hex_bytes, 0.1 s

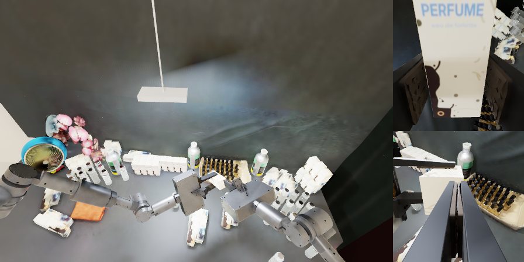R 125 612 396, -39 50 77, 88 -4 47, 0. L 84 649 439, 87 0 50, 25 86 -44, 36. Base. Camera 912, 1 66 75, 100 -1 0

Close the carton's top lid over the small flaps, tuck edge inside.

7EE81E7B67F87FF80AFFF800800800800800800940800800800
